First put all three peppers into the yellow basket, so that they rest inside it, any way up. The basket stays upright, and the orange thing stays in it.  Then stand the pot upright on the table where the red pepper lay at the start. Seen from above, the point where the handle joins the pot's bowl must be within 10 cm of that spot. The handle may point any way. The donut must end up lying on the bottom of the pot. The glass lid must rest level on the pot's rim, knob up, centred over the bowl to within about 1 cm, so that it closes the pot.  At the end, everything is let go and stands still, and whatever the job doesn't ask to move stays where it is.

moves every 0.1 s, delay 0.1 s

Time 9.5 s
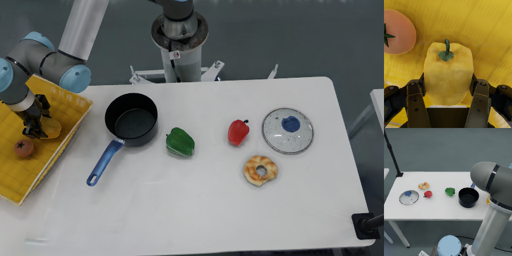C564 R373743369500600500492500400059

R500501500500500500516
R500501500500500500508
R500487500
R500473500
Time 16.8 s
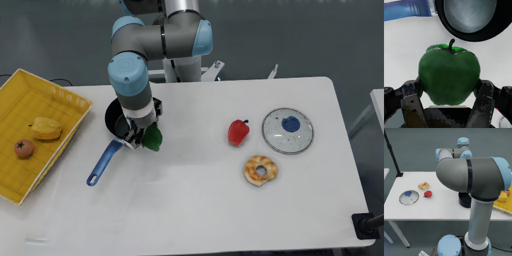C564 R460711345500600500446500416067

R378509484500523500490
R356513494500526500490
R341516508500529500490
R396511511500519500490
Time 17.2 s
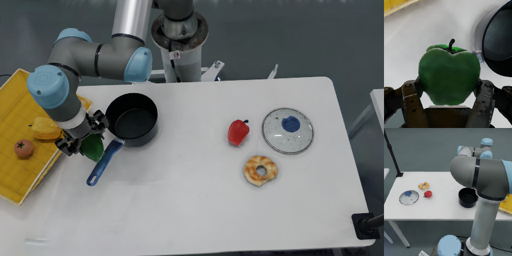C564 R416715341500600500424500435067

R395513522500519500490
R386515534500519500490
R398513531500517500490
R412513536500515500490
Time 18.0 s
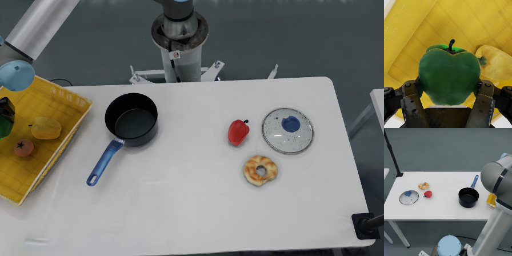C564 R343725365500600500403500474067

R493501504
hold
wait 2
R500515500
R500544499
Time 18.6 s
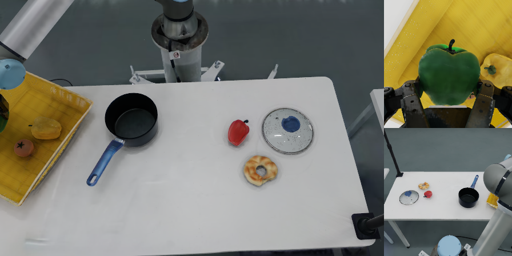C564 R339726368500600500403500477067

R500556500
R500538501
R500511501
R500500500
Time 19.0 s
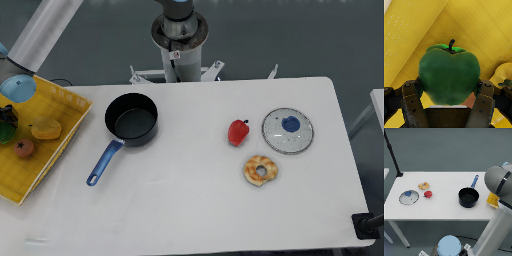C564 R339741368500600500403500477067

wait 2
R501504500
R500507500
R500508500
R500506500
R501503500500500500516
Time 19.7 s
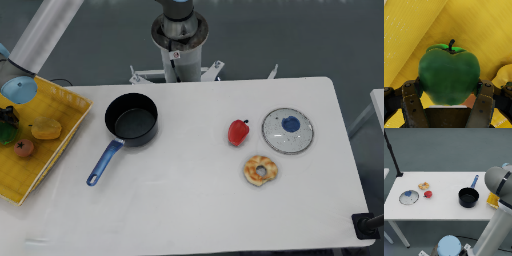C564 R339743368500600500403500477067

R500502500500500500516
R500500500500500500516
R500500499500500500509
R500486499
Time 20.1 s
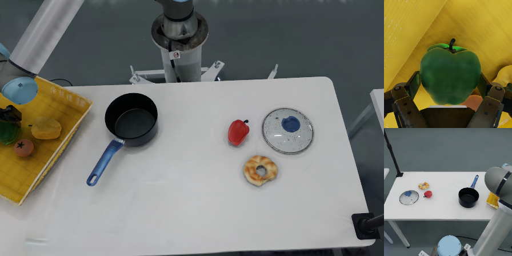C564 R339743368500600500403500477083

R500473499
R500450500
R500438499
R508431494500495500505
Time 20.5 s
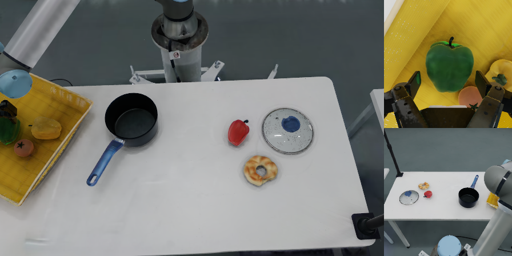C564 R339732368501600501403501477083

R515434489500491500505
R514457491500492500505
R505481496499497501500
hold
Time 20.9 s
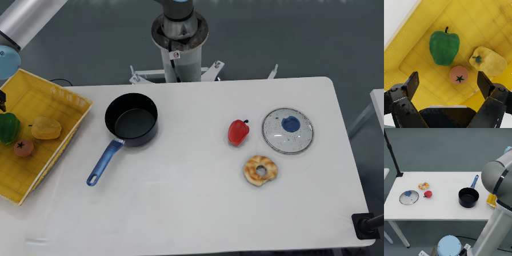C564 R343713365501600501405501470088

hold
R500498500
R500498500
hold
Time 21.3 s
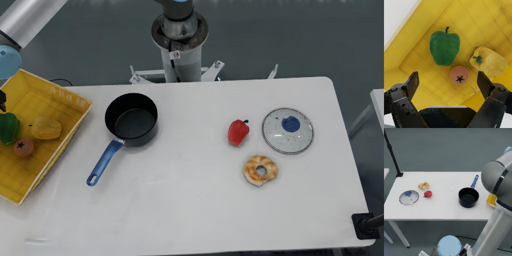C564 R343713365500600500405500470088

hold
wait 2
R506500495500497500500
R524502483500492500500
R550505465500483500500
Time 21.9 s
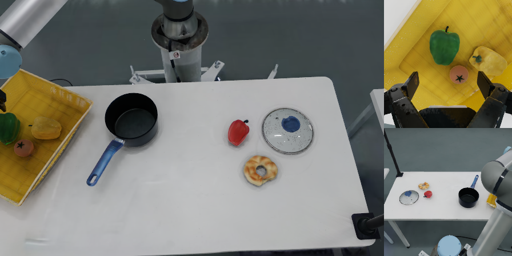C564 R344713364500600500405500468088

R579508450500474500500
R604511441500465500500
R628513440500459500500
R648516445500454500500
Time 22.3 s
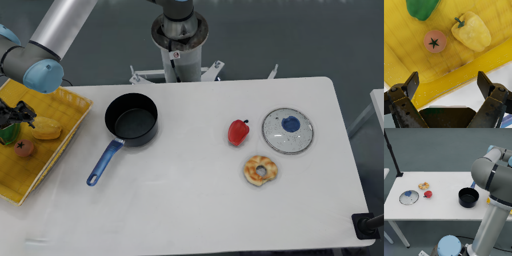C564 R374716346500600500422500438088

R600510468500469500500
R609511476500467500500
R628513484500461500500
R615512487500465500500
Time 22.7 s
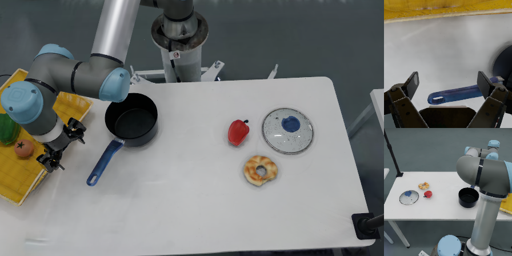C564 R417721333500600500458500409088

R613513500500464500500
R625515511500459500500
R612513512500464500500
R602512522500466500500
